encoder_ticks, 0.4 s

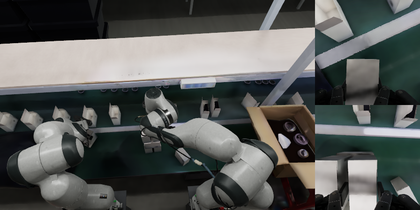R joints 19 -14 18 -136 4 124 32, 369 -22 268, 2 0 -100, 5 -100 0, 56. L joints -4 0 21 -156 -33 165 73, 419 447 98, 23 -8 -97, -43 -90 -2, 50. Camera -136 -19 1272, 55 -2 -83, -6 -100 -2
2269,1893,2253,497,2094,3458,2408,56,2005,2045,2286,272,1677,3920,2880,50

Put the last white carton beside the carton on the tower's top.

2275,1797,2203,508,2107,3288,2262,76,2044,1956,2288,251,1797,3859,2795,50
